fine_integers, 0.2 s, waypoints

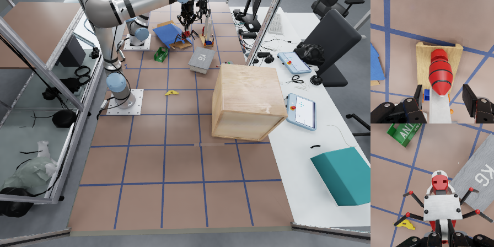R 466 -52 383, -3 -1 -100, 95 32 -4, 11. L 662 490 139, 15 -45 -88, 96 28 2, 56. Camera 421 -1124 993, 3 49 -87, 100 -3 2
46593,-5223,38350,-18171,-25344,419,1113,66171,48983,13916,16357,21645,-3886,5621

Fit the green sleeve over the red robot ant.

46633,-5240,38430,-18180,-25354,403,22,64480,47994,14451,16696,21557,-3848,5563
